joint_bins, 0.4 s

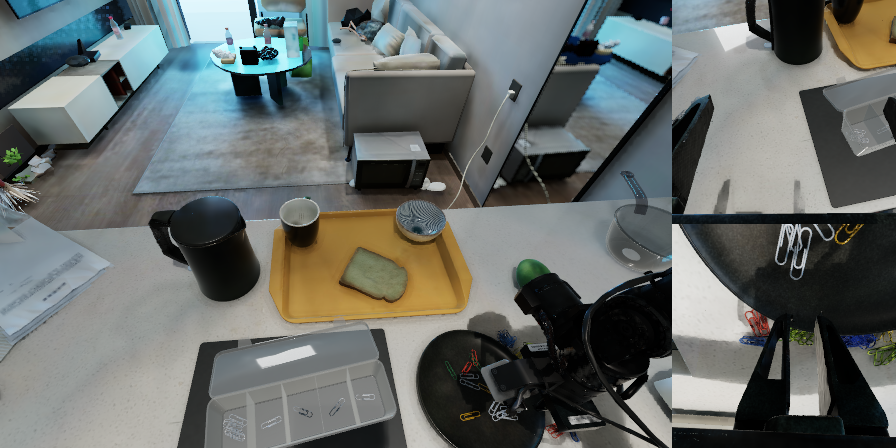R joints 14 115 -49 10 -7 -80, 282 -277 56, -2 -8 -100, 100 6 -3, 14. L joints 0 1 0 -4 -4 7, 148 322 285, 96 -8 -26, -10 -99 -8, 101. Camera 170 37 573, 68 -1 -74, 0 -100 0

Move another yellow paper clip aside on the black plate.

141 139 115 126 130 224 40 128 128 128 128 128 128 255
